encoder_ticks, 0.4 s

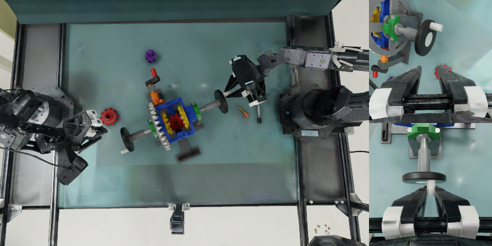R joints -27 -19 52 46 39 -81, 47 -166 122, -22 56 -80, 93 37 0, 12. L joints -36 -30 49 28 54 6, -85 221 162, 11 -47 -88, -54 71 -45, 26. Camera -161 -10 797, 16 -2 -99, -2 -100 2
1741,1831,2643,2569,2495,1131,12,1633,1710,2603,2366,2668,2112,26

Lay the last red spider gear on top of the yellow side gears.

1741,1831,2643,2569,2495,1131,10,1679,1691,2605,2322,2666,1978,27
